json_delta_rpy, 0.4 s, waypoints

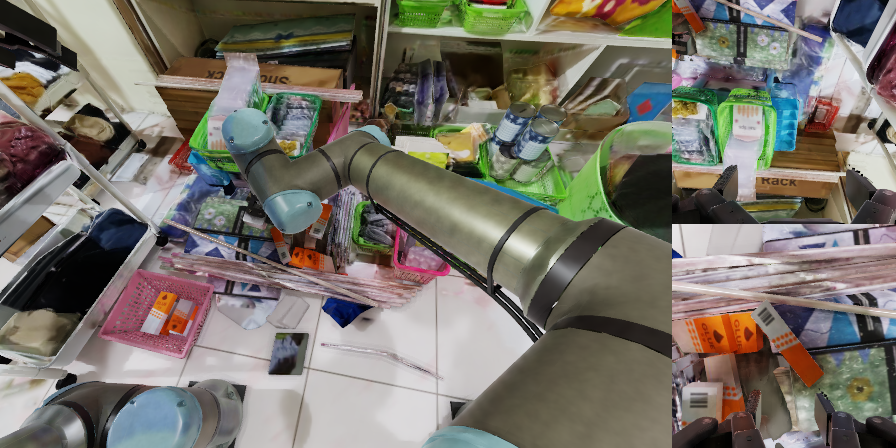R 432 177 167, 11 5 -99, 20 98 7, 46. L 440 441 551, 55 0 -84, -1 100 0, 87. Camera 77 0 750, 51 6 -86, 7 -100 -3

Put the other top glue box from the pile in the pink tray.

{"right": {"position": {"x": 25.1, "y": -95.7, "z": -1.0}, "rotation": {"roll": 1.1, "pitch": -1.5, "yaw": -1.1}}, "left": {"position": {"x": -0.2, "y": 0.0, "z": -0.2}}}
